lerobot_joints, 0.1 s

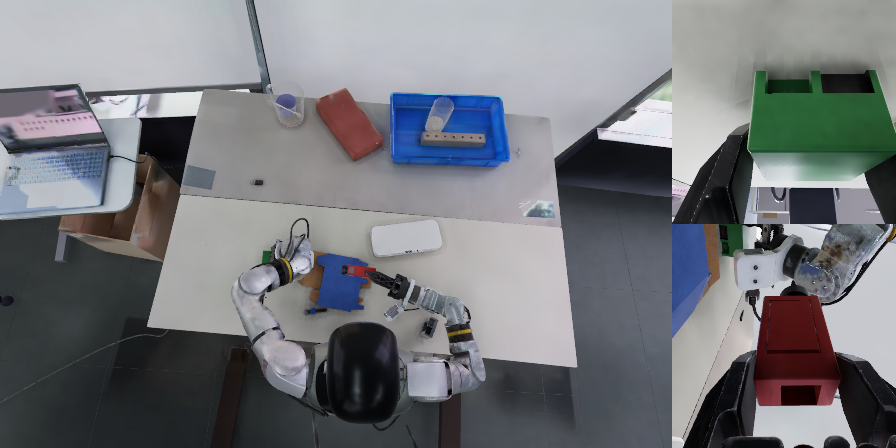R joints -6 -41 8 -7 -71 -56 -17, 239 -44 120, 39 92 -3, -13 9 99, 40. L joints -75 45 -98 6 13 60 -75, 286 228 19, 1 50 -87, -100 1 0, 52. Camera 43 50 1084, 32 0 -95, 3 -100 1
{"right_j1.pos": -6.2, "right_j2.pos": -41.0, "right_j3.pos": 7.9, "right_j4.pos": -7.2, "right_j5.pos": -71.4, "right_j6.pos": -55.9, "right_j7.pos": -17.4, "right_grip.pos": 49, "left_j1.pos": -75.0, "left_j2.pos": 45.4, "left_j3.pos": -98.0, "left_j4.pos": 5.6, "left_j5.pos": 13.1, "left_j6.pos": 60.3, "left_j7.pos": -75.0, "left_grip.pos": 63}

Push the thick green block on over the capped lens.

{"right_j1.pos": -6.2, "right_j2.pos": -41.0, "right_j3.pos": 7.9, "right_j4.pos": -7.2, "right_j5.pos": -71.4, "right_j6.pos": -55.9, "right_j7.pos": -17.4, "right_grip.pos": 0, "left_j1.pos": -74.5, "left_j2.pos": 45.5, "left_j3.pos": -98.1, "left_j4.pos": 5.4, "left_j5.pos": 13.0, "left_j6.pos": 60.3, "left_j7.pos": -74.8, "left_grip.pos": 13}
